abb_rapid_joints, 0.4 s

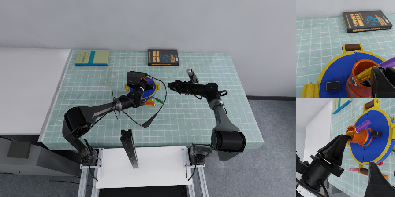R joints -4 75 -52 69 57 -24, 312 -150 270, 46 75 -48, 6 -56 -83, 25. L joints -58 96 -72 70 43 -90, 371 7 243, 86 -15 -49, -17 -99 1, 10. Camera -194 -8 968, 52 -2 -85, -1 -100 2
T_ROB_R: MoveAbsJ [-4.3,75.1,-52.1,68.6,56.9,-24.4], vmax, fine, tool0;
T_ROB_R: g_MoveTo 25.0;
T_ROB_L: MoveAbsJ [-58.4,96.1,-72.0,70.1,43.2,-90.3], vmax, fine, tool0;
T_ROB_L: g_MoveTo 9.9;

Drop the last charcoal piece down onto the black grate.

T_ROB_R: g_MoveTo 25.4;
T_ROB_L: MoveAbsJ [-58.3,96.4,-70.7,71.9,42.7,-92.6], vmax, fine, tool0;
T_ROB_L: g_MoveTo 0.0;
